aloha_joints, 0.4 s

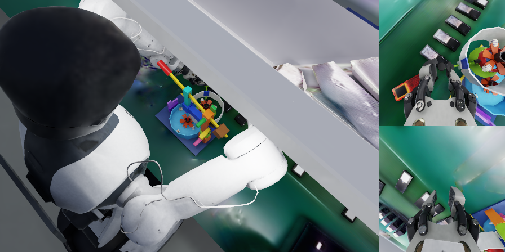R joints 41 -74 -80 -88 -151 10 -53, 413 -358 127, -14 -36 -92, -73 67 -15, 30. L joints -21 -80 73 -81 -27 -12 28, 528 55 108, 44 -67 -60, -83 -56 2, 20. Camera 54 -318 1131, 24 25 -94, 71 -70 0
[-0.368, -1.398, 1.271, -1.415, -0.475, -0.217, 0.483, 0.16, 0.710, -1.292, -1.397, -1.537, -2.634, 0.169, -0.923, 0.25]

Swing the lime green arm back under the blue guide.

[-0.455, -1.312, 1.277, -1.740, -0.606, 0.064, 0.559, 0.00, 0.710, -1.292, -1.397, -1.537, -2.634, 0.169, -0.923, 0.25]
